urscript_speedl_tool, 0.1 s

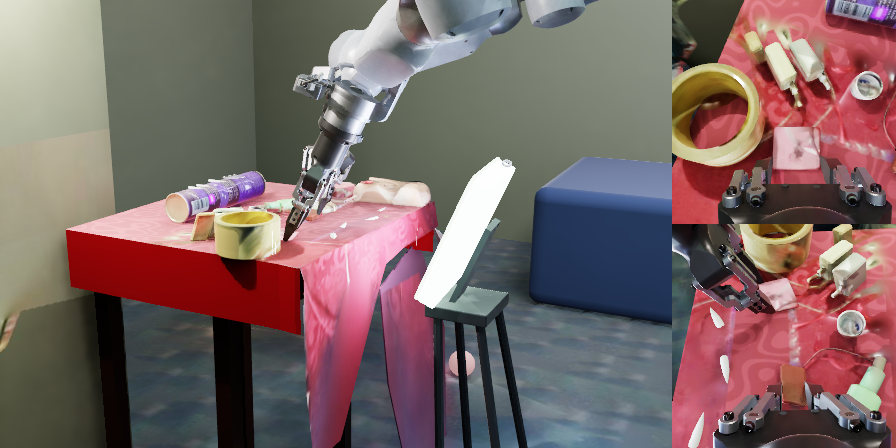R -40 331 1349, -27 85 -46, -86 0 51, 24. L -71 336 1227, -42 90 8, 19 0 98, 50. Camera 347, 0 26 97, 100 0 0

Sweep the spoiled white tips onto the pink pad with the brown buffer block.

speedl(in_tool([0.000, 0.000, 0.000, 0.00, 0.00, 0.00]), a=5) # right
rq_move(227) # right
speedl(in_tool([0.000, 0.000, 0.000, -0.02, 0.01, 0.04]), a=5) # left
rq_move(154) # left
